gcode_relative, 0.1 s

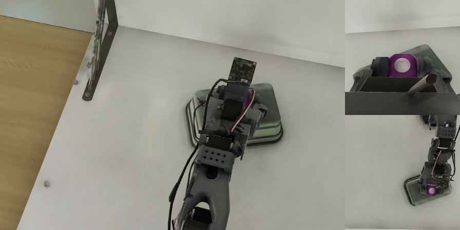R 263 -13 85, 81 -5 -59, -7 -100 -2, 36. Camera -202 -15 852, 47 12 -88, 24 -97 -1

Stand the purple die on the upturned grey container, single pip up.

G91 G1 X-0.2 Y0.5 Z-0.4 A0.0 B-0.4 C0.0 S0.0
